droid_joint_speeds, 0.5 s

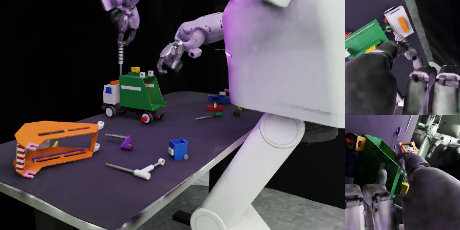R joints 83 -43 0 70 -54 39 1, 484 -112 183, -49 68 -54, -81 -15 56, 25, tips -39 -78 199, -35 -109 197, -18 -75 99, 1 -78 91, 19 -87 80. L joints 125 -7 -49 60 -107 -8 26, 614 17 283, 47 18 -86, 38 -93 2, 16, tips -41 83 194, -40 107 194, -17 75 101, 3 76 93, 21 82 84. Camera -227 922 338, 54 -80 -26, -83 -56 0

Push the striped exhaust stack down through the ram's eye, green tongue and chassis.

[0.00, 0.00, 0.00, 0.00, 0.00, 0.00, 0.00, 0.71, 0.000, 0.000, 0.000, 0.000, 0.000, 0.000, 0.000, 0.000, 0.000, 0.000, 0.000, 0.000, 0.000, 0.000, 0.000, -0.09, 0.02, -0.03, -0.01, -0.04, -0.03, -0.09, 1.00, 0.000, 0.000, 0.000, 0.000, 0.000, 0.000, 0.000, 0.000, 0.000, 0.000, 0.000, 0.000, 0.000, 0.000, 0.000]
